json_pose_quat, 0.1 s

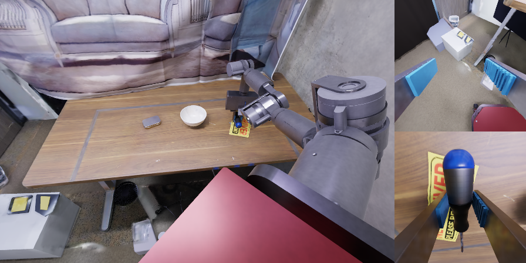R 332 -721 64, -1 1 -100, 79 61 0, 33. L 458 376 47, 73 1 -69, 2 -100 0, 74. Base. Head -49 49. Camera 31 -58 755, 44 -50 -75, -75 -66 0
{"right": {"position": [0.332, -0.721, 0.064], "rotation": [0.004, -0.442, -0.897, -0.002], "gripper": 0.033}, "left": {"position": [0.458, 0.376, 0.047], "rotation": [0.003, -0.919, -0.008, -0.395], "gripper": 0.074}, "base": [0.000, 0.000, 0.000], "head": [-0.850, 0.848]}

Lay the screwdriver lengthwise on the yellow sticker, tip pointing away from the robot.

{"right": {"position": [0.323, -0.730, 0.060], "rotation": [0.004, -0.497, -0.868, -0.002], "gripper": 0.000}, "left": {"rotation": [0.003, -0.918, -0.009, -0.396]}, "head": [-0.848, 0.848]}
